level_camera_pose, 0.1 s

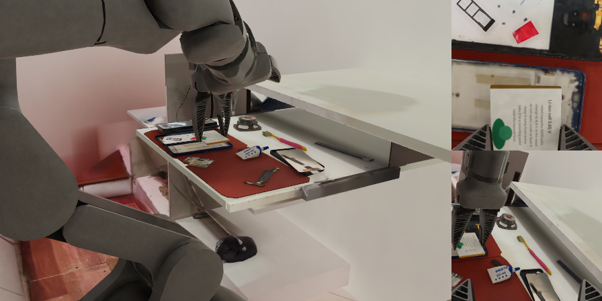R 42 165 845, 19 41 89, 95 -32 -6, 93. L -35 342 1124, -1 100 1, 87 0 49, 60. Camera 389, 0 33 95, 100 0 0
R510541461519541589595468494093 L491586531499600501587500549060

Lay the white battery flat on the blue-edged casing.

R510541461519540589595468494095 L491586534500600500590500544056
